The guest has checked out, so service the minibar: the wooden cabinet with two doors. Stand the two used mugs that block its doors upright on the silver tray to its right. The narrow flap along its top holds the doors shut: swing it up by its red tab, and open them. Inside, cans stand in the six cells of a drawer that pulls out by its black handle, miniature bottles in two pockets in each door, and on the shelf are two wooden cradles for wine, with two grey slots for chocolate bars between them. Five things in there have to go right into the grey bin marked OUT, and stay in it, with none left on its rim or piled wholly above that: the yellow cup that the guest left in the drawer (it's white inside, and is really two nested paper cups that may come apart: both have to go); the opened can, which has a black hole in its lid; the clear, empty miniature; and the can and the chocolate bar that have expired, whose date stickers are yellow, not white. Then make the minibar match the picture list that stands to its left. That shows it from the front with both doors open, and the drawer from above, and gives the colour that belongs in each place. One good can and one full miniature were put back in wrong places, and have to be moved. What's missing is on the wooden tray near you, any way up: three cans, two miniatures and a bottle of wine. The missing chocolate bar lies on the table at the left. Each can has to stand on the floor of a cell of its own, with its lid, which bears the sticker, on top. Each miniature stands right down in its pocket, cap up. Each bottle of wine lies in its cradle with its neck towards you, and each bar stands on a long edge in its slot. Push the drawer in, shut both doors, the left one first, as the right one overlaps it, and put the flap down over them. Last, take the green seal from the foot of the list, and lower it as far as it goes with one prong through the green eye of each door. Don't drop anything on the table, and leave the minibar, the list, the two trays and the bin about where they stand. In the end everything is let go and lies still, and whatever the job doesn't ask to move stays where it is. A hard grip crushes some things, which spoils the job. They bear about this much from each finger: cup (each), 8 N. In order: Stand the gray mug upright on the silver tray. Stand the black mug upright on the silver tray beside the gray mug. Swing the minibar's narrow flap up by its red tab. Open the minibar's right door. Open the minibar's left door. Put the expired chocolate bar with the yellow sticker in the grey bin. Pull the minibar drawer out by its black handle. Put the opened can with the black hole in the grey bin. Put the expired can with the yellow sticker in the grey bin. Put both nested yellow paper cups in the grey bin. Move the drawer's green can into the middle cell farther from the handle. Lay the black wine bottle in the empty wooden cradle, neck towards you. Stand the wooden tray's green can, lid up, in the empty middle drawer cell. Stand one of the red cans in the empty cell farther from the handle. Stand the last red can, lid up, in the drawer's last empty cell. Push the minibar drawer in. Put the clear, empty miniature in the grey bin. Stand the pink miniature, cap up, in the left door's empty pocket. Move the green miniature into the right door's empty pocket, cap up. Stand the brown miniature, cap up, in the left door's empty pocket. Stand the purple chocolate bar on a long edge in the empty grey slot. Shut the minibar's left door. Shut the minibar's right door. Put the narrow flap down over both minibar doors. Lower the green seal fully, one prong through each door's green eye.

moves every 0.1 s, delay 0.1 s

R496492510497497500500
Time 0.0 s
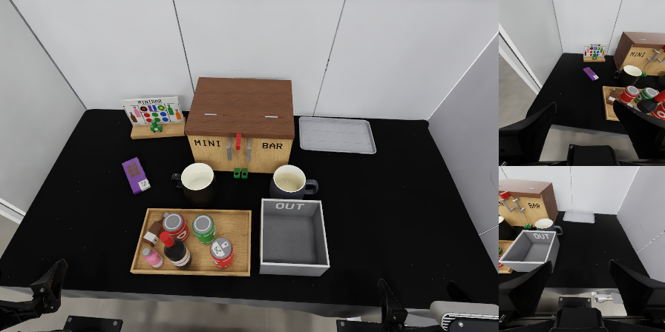C555 R568612275503552586600494500099 L409608280494551586600497508099

R492484521494494500500
R488479532492491500500
R485478538493490500500
R484479541493490500500
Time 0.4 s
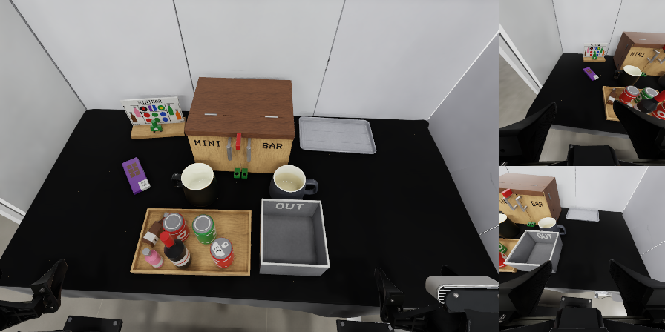C555 R566609281498559581600495506099 L409608280494551586600497508099

R489485529496493500500
R487489530496494500500
R485492533495493499500
R482492540494493499500
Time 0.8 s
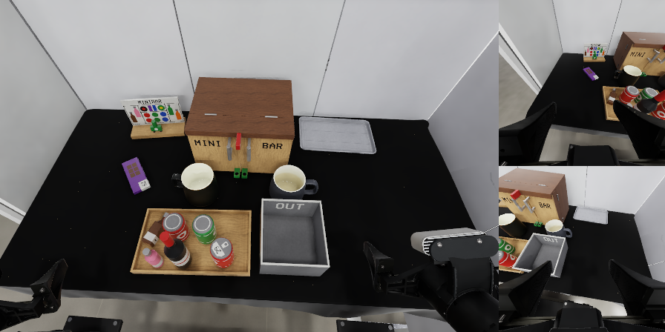C555 R561605291490565575599496516099 L409608280494551586600497508099

R488493530497496499500
R488495530497497499500
R484498533497496499500
R480499539496494499500
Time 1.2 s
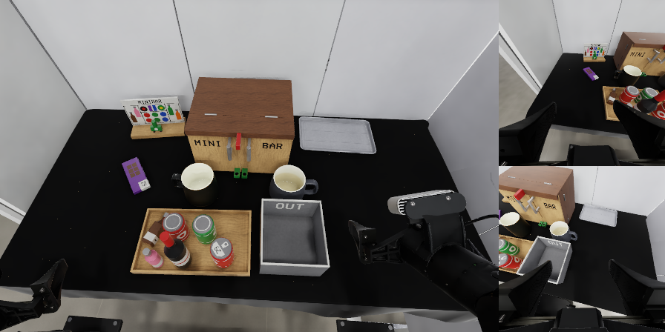C555 R557604300487570570598497521099 L409608280494551586600497508099

R478503541496494499500
R476506540495494499500
R474509539495493500500
R482505527497495500500
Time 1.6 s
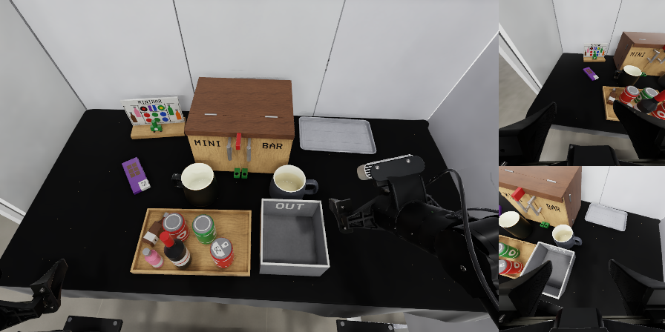C555 R550607313483576563596497528099 L409608280494551586600497508099

R481507525498496500500
R478512527497495499500
R474514532496495499500
R482510524497497500500
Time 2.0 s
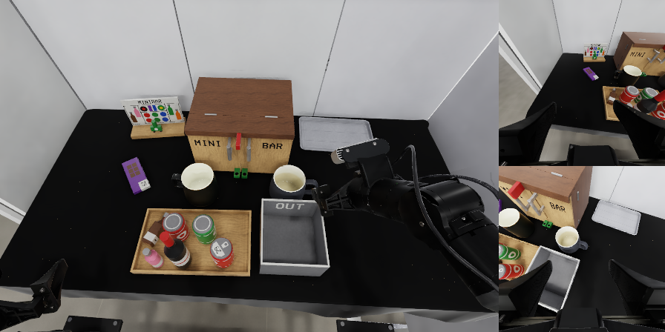C555 R544612322481580557594499534099 L409608280494551586600497508099

R482512523498497500500
R479516524498496500500
R473520528496495500500
R473522526496495500500
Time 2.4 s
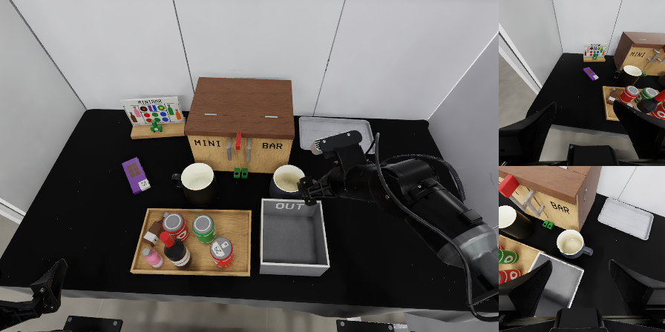C555 R538618329479583552593499538099 L409608280494551586600497508099

R476520523497496499500
R480517519498496499500
R483513516499497500500
R487510513
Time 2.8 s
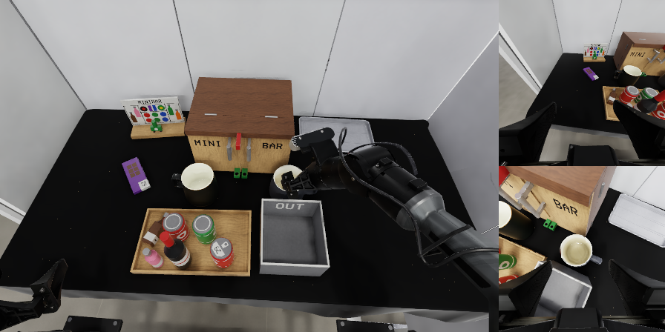C555 R531625335478586546591501542099 L409608280494551586600497508099

R489508511500498500500
R490506509
R491505508
R492504507500499500500
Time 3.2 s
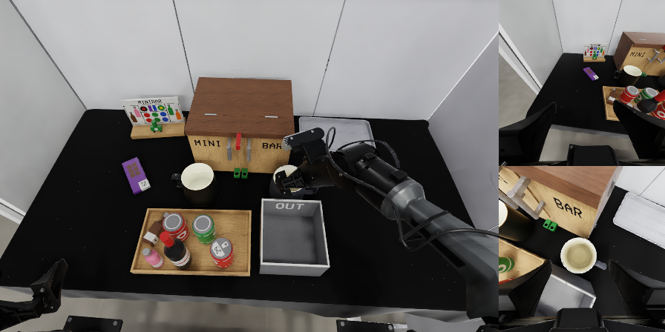C555 R528629337478587544590501543099 L409608280494551586600497508099

R493504508
R493504508500499500500
R494504506
R495502505
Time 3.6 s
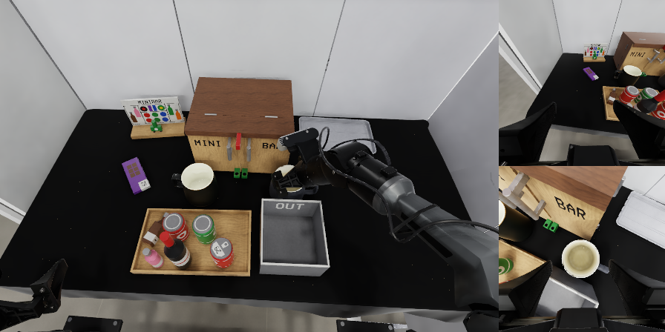C555 R526631339478588543590501544099 L409608280494551586600497508099

R496500504
R497498504
R498498504
R498498504
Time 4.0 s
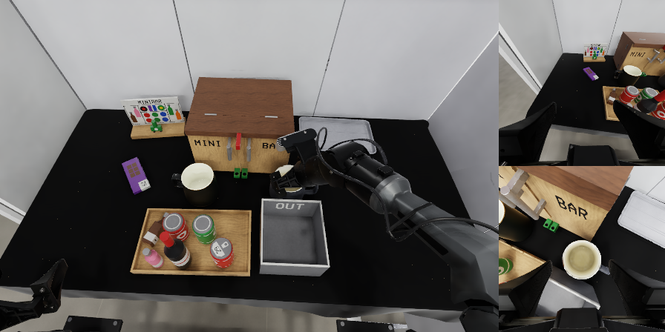C555 R526631339478588543589501545099 L409608280494551586600497508099

R498499503
R499499502
hold
hold
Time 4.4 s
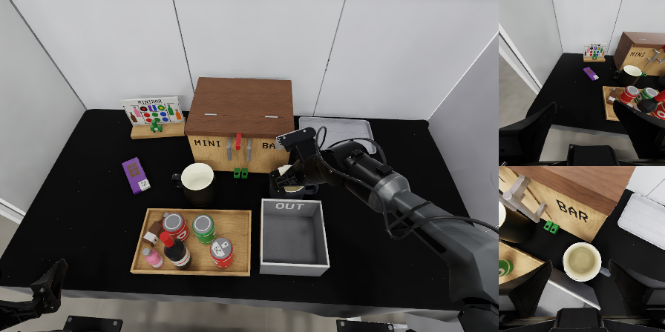C555 R525631340477587543589501545099 L409608280494551586600497508099

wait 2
R499511503
R497522506
R497530507
R499535506
R500532504
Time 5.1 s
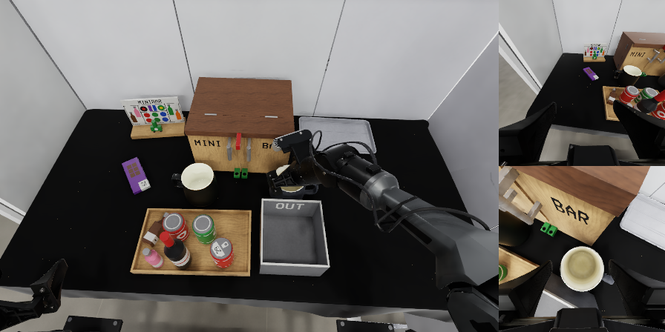C555 R524637343477587544590501545099 L409608280494551586600497508099

R500527503
R501517500
R502510499
R502506497499499500492
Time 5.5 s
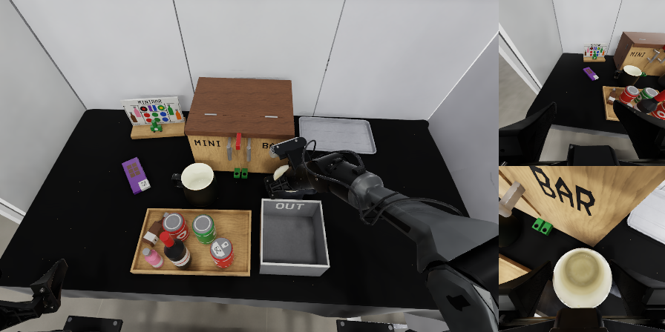C555 R523644344477587544590501545099 L409608280494551586600497508099

R503505497499499500492
R503505497499500499485
R504505496499500499485
R503505496498500499487
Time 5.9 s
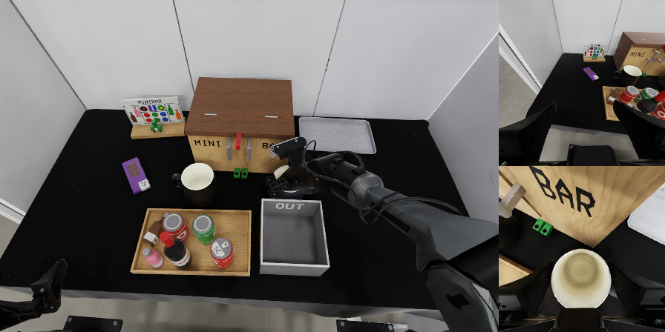C555 R523644345476586545589501545088 L409608280494551586600497508099

R502504496498500499492
R502504496498500499492
R502495495499500499492
R502486494
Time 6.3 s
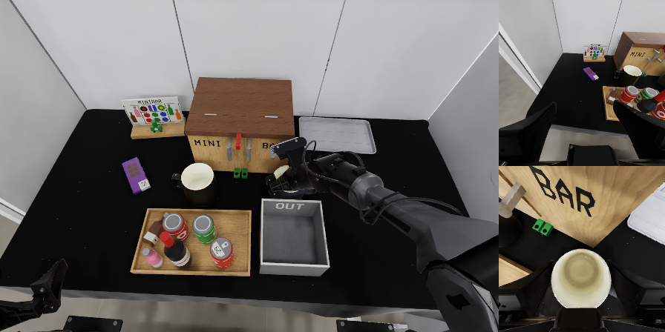C555 R523644344476586545589501545088 L409608280494551586600497508099

R502480493
R501475494
R499476500
R497476505504500502490
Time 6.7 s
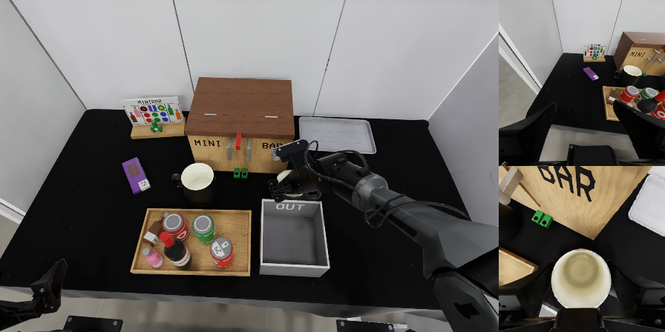C555 R525643340478589540589502545088 L409608280494551586600497508099

R495477508505500502490
R495477508506500503490
R495477509506500503490
R495478509506500503490
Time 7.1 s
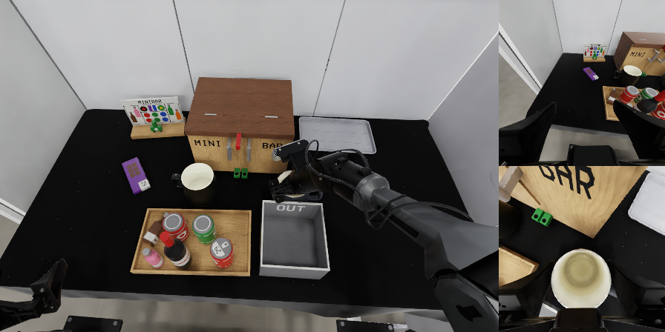C555 R525643340479590539589502545088 L409608280494551586600497508099

R495481508505500502490
R496486507504500502490
R497493504
R499498502
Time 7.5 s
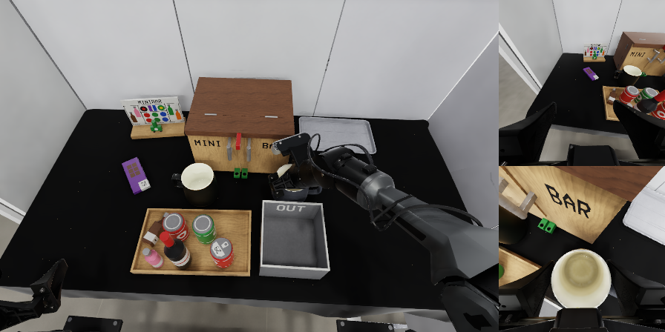C555 R524638342477588543590502545088 L409608280494551586600497508099

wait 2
R509497503501499497490
R519495504502498493490
R526492505502497490490
R531491506502498489490
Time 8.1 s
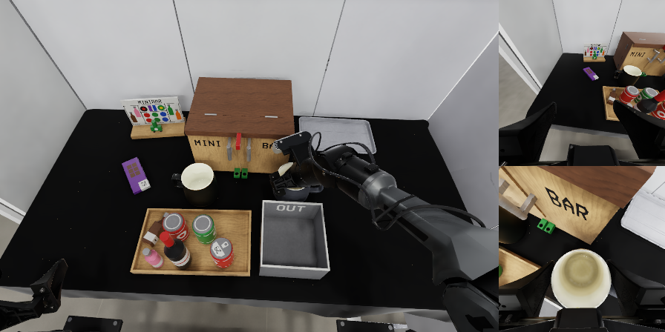C555 R526637342479588543589499546088 L409608280494551586600497508099

R531489507502501492490
R530487508501505495490
R529485509501508498490
R528484510500511500490
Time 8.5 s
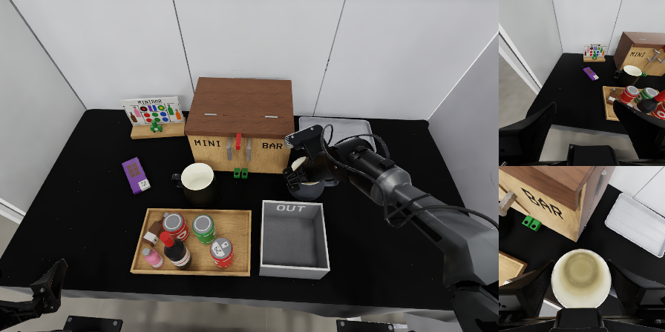C555 R535633344486588545589491544088 L409608280494551586600497508099

R527481512499515504490
R525479514498519508490
R526476522498520509490
R526475529499520509490
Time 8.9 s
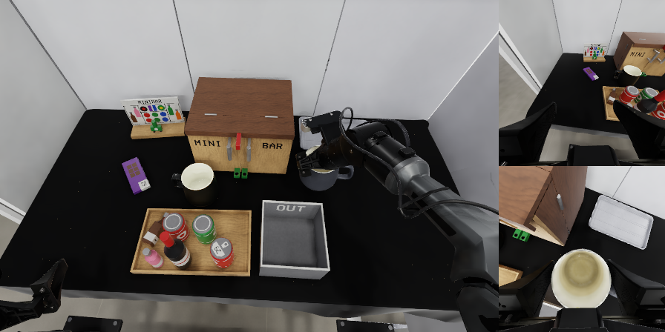C555 R543626349490587548595495530088 L409608280494551586600497508099

R525482535499515506490
R523489538498511503490
R521495538498507501490
R515500526498505501490
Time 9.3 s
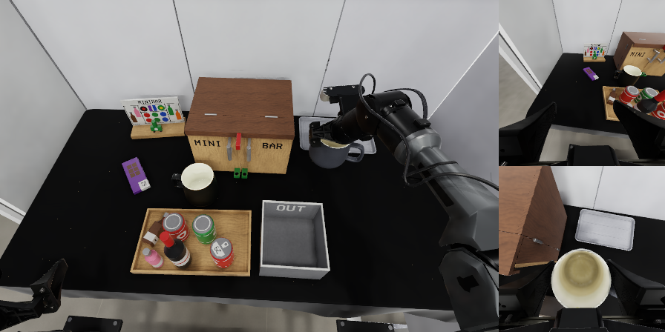C555 R550618361492586550599501514088 L409608280494551586600497508099

R515503526498504501490
R517505531498504500490
R520506538498504500490
R516506527499503500490
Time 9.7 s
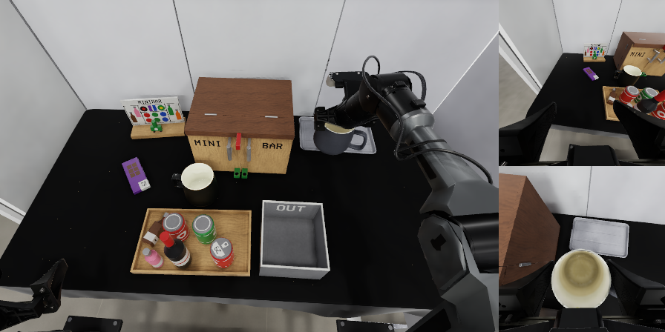C555 R555618371494586550600502509088 L409608280494551586600497508099

R518509525499503500490
R521511527498504500490
R525512533499505500490
R521510523499504500490
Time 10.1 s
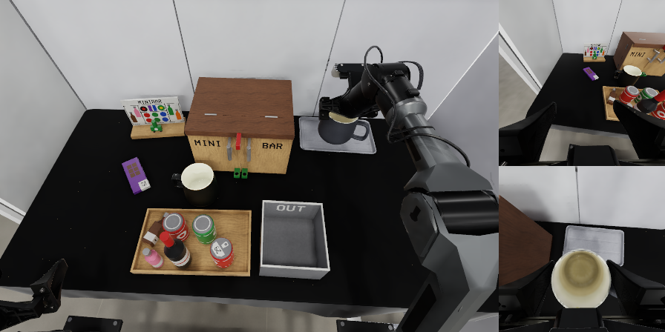C555 R560620381496586550600502505088 L409608280494551586600497508099

R524512521499504500490
R527514522499505500490
R531516526499506500490
R525513518499505500490
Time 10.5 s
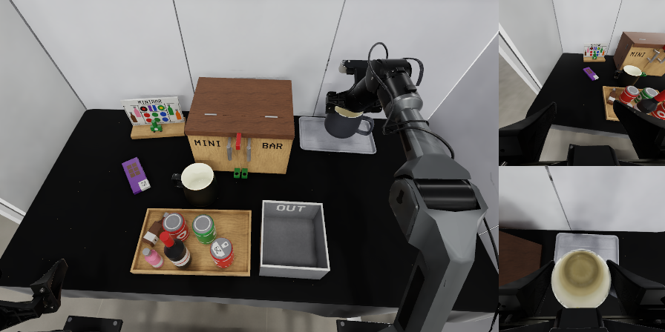C555 R567624390499586550600502500088 L409608280494551586600497508099

R526514514499505500490
R526513513499505500490
R526513513500505500490
R525512511500505500490
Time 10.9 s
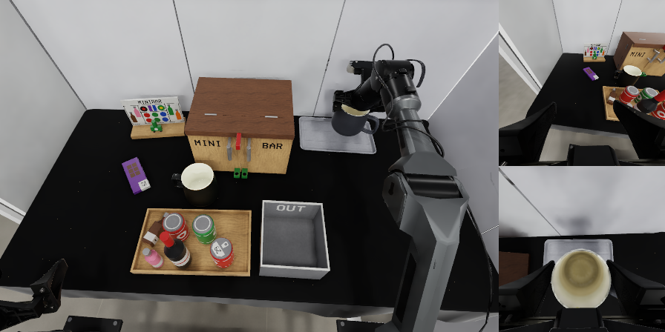C555 R575628395501587550600502495088 L409608280494551586600497508099

R521511508499504500490
R518508506499504500490
R515506504499503500490
R514505503
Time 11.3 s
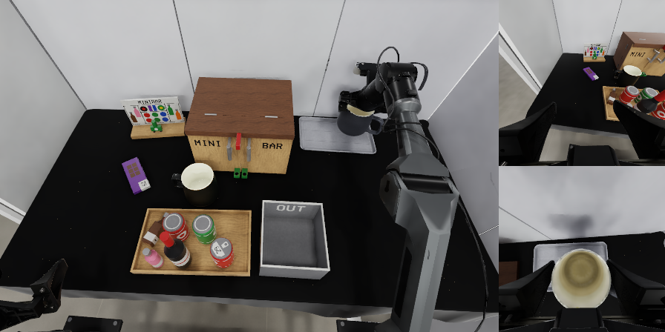C555 R580632398503587550600502491088 L409608280494551586600497508099

R513505502500503500490
R513505502
R513505502
R512505503500502500490
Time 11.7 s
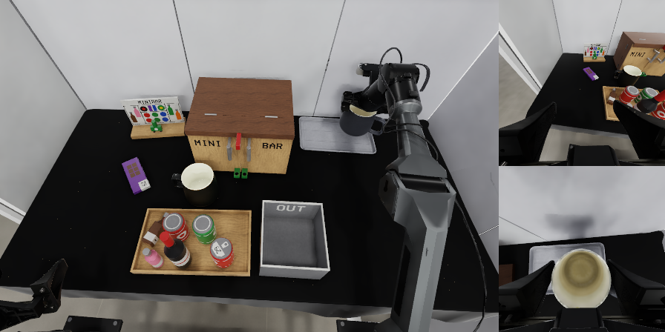C555 R583633399504587550599502489088 L409608280494551586600497508099

R510504501
R507502500
R506501499
R505501499
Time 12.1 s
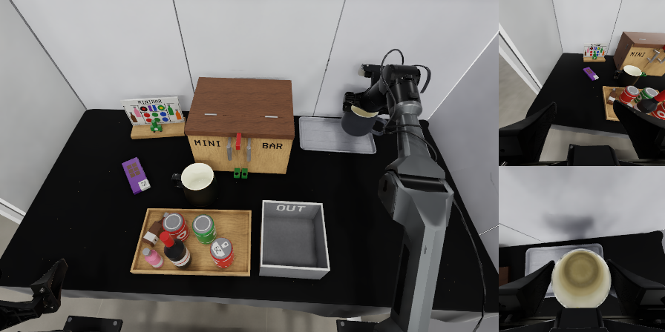C555 R584634400504587550599502488088 L409608280494551586600497508099

R505501499
R505501499
R505501499
R503501499
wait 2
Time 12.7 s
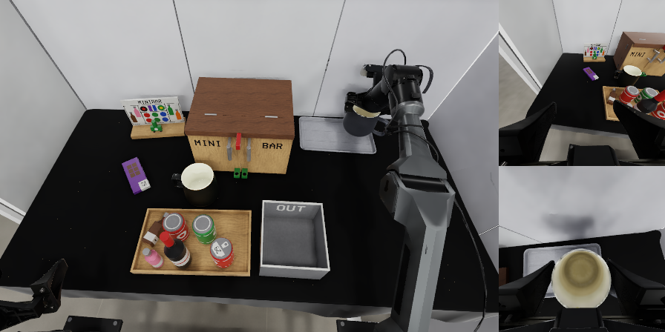C555 R586634400505587550599502487088 L409608280494551586600497508099

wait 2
R500507500
R500512500
R500513500
R500509501
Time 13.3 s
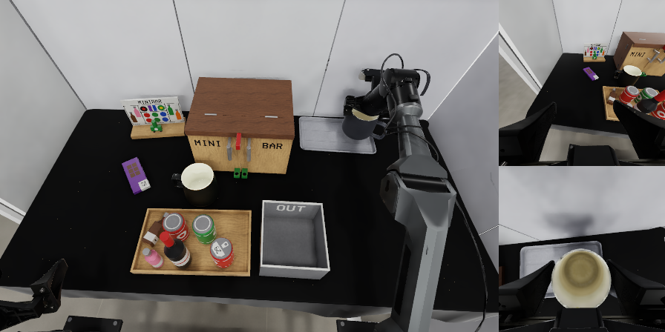C555 R585638399504588548599502488088 L409608280494551586600497508099

R501503502
R501500503
R501500503
R501501502502501500490
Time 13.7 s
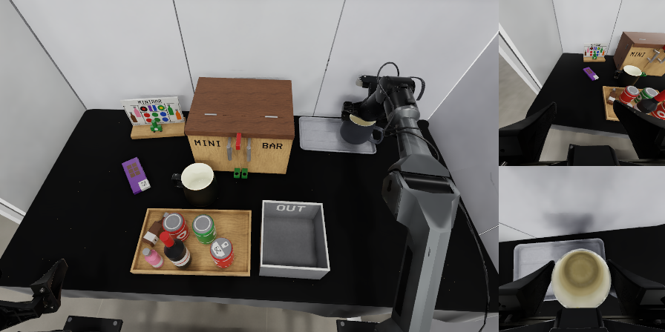C555 R585642398504588547599502488088 L409608280494551586600497508099

R501501502
R501499502
R501498502
R501498501
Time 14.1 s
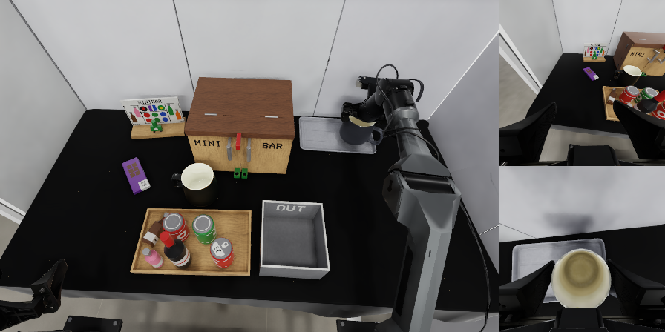C555 R585643399504588548599502487088 L409608280494551586600497508099

R501498501
R501498501
R501498501
hold
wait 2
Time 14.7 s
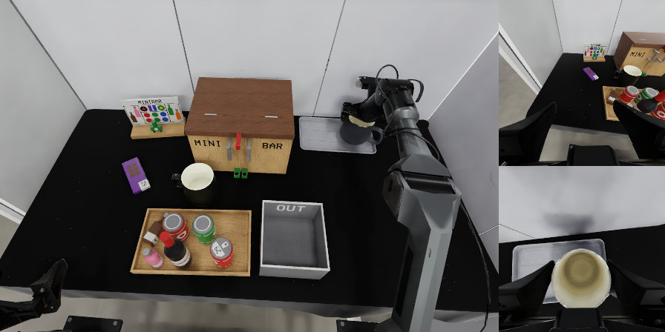C555 R585643399504587549599502487088 L409608280494551586600497508099

R501499500500500499514
hold
R500499500500500499496
R499506499498500500492
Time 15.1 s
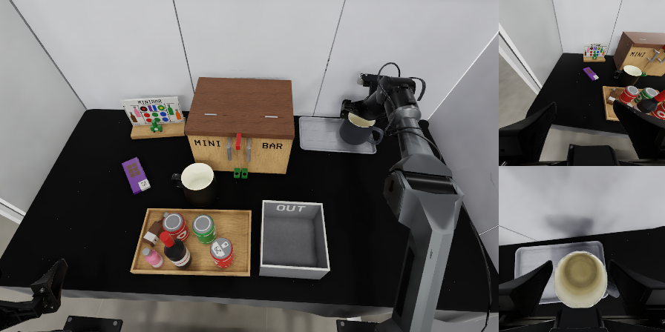C555 R586640399505586551599502487095 L409608280494551586600497508099

R499511498
R499511498
R499511497497500500500
R499509497
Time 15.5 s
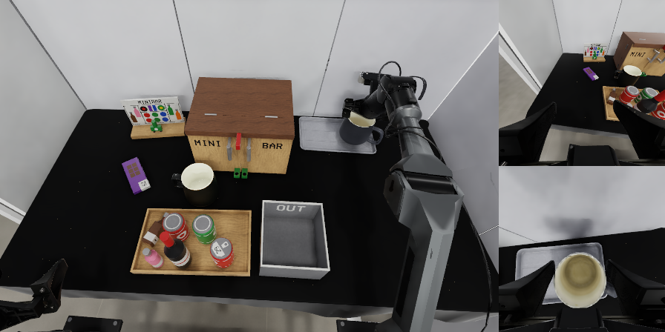C555 R586640400505586551599502487089 L409608280494551586600497508099

R499506498498500500509
R499505498498500501509
R499504498499500500505
hold
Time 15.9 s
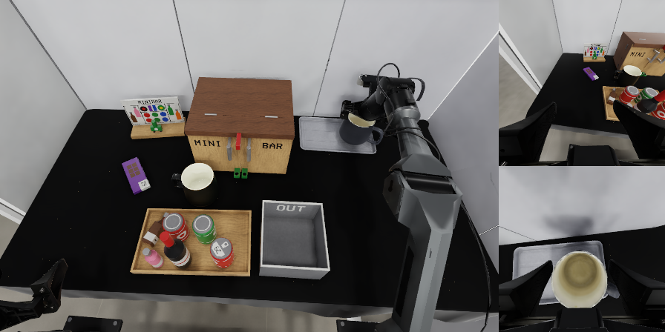C555 R586642399505587549599501487097 L409608280494551586600497508099

hold
R500496502
R500482500
R499469497503499500500
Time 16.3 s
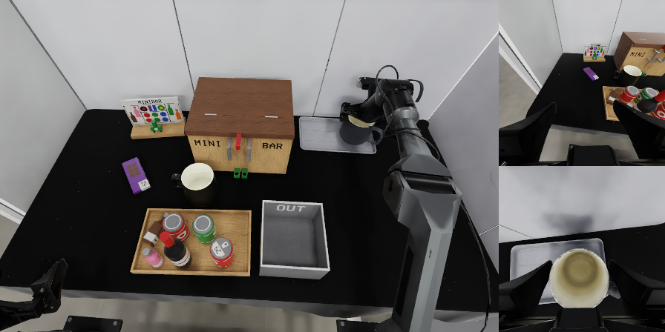C555 R586643398505587548599501486097 L409608280494551586600497508099

R494455491
R490445486
R472447483502498500500
R456452482502497500500
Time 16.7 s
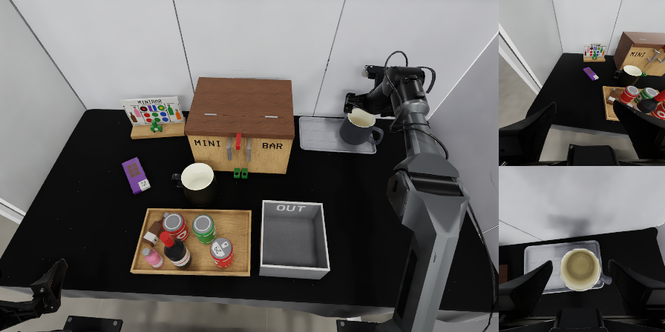C555 R585630396506586550599501487097 L409608280494551586600497508099

R451463483502497500500
R453473483
R460480484500498500500
R476489488
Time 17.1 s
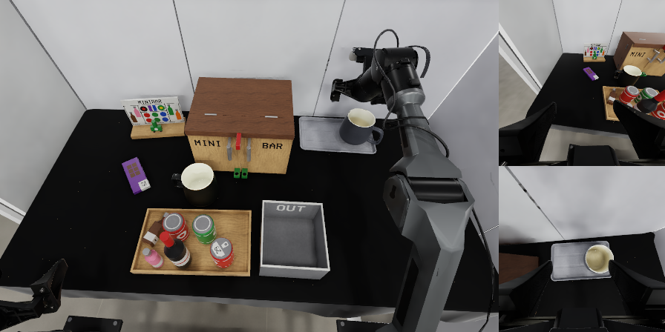C555 R570617392504584554599502490097 L409608280494551586600497508099

R476488487501499500500
R472485485501499500500
R467480484503498500500
R474483490503498500500
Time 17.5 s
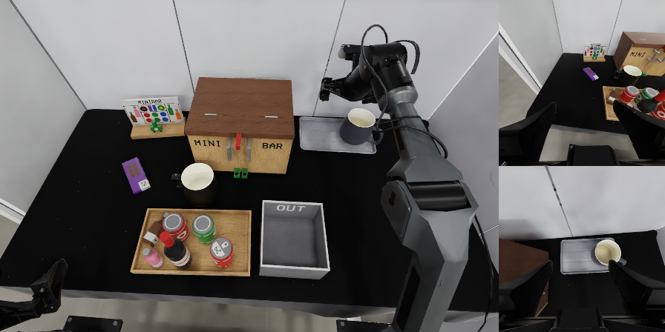C555 R561612388504584554600501491097 L409608280494551586600497508099

R473484488503498500500
R471485486503498500500
R468483483503498501500
R474486488503497501500
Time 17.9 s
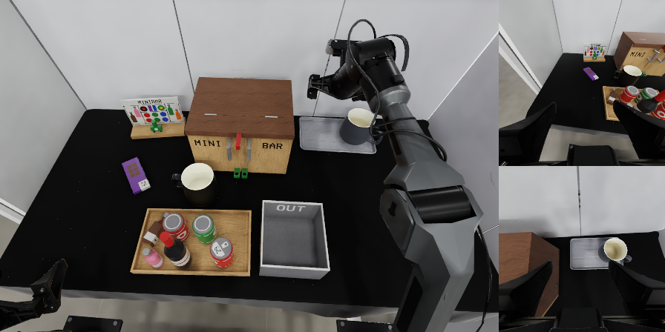C555 R552607384503582557600502493097 L409608280494551586600497508099

R473488487502497501500
R470490484502497501500
R465490480502497502500
R473492485501497501500
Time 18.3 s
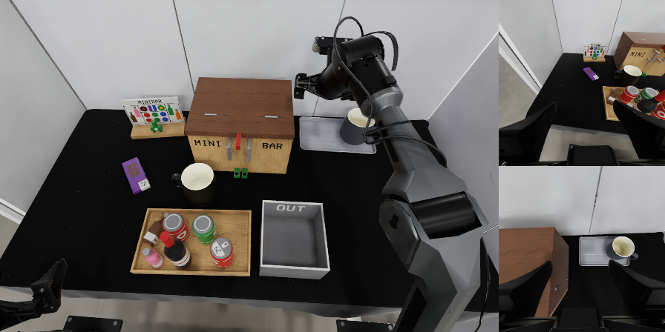C555 R542603380500581559600503496097 L409608280494551586600497508099

R472493484501496502500
R470495481500496502500
R467495477500496503500
R473496483501497502500
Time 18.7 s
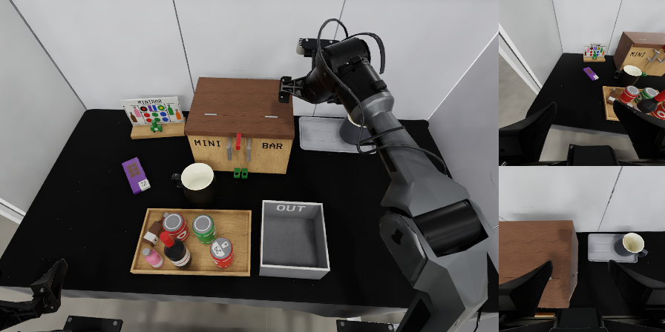C555 R534601375496581559600505500097 L409608280494551586600497508099

R473497482501497502500
R471497480500496503500
R468497476500496503500
R474497482500497502500
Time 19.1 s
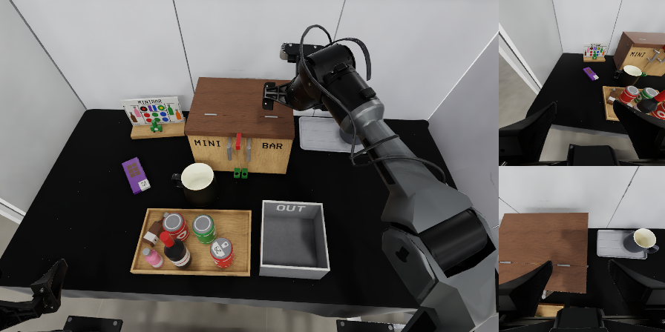C555 R523600368491580559600508504097 L409608280494551586600497508099

R474499480499497503500
R472501477499497504500
R469502472498496504500
R475500480499497503500
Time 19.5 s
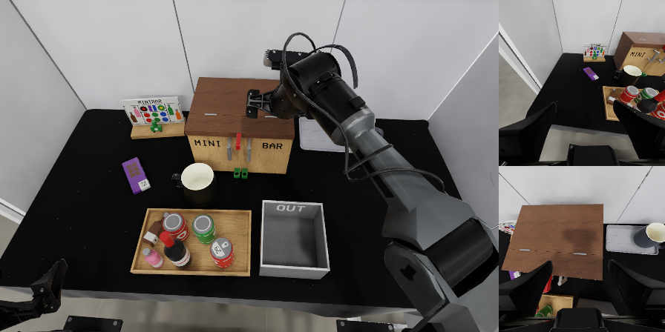C555 R514600361487581558599511507097 L409608280494551586600497508099

R476503479498497503500
R474508476497498504500
R471511471496498504500
R476508478497498503500
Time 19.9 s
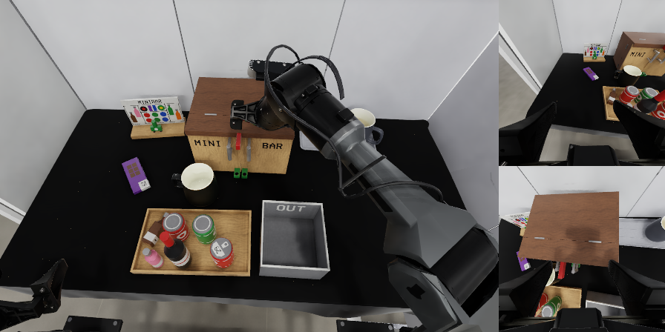C555 R505601353483582555598515509097 L409608280494551586600497508099

R478512479496498502500
R477517478495498502500
R475523475493498503500
R479517480495498502500
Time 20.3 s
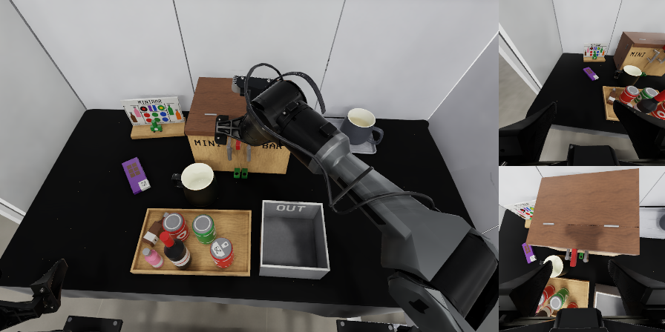C555 R498606346480584551598517510097 L409608280494551586600497508099

R478519482496497502500
R476523482497496501500
R472529480497495500500
R478523485498496500500
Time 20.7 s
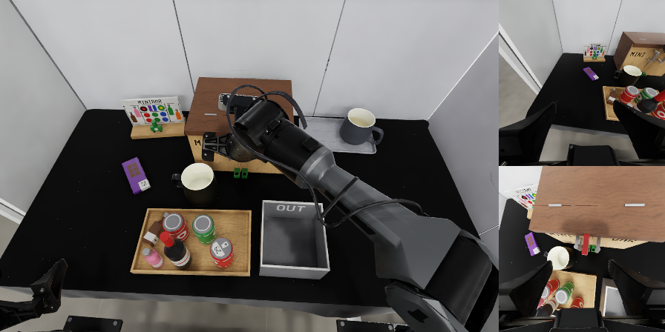C555 R491612340477585547597519512097 L409608280494551586600497508099

R475523489501494499500
R471525492504491499500
R468527494506490499500
R467527494507487498500
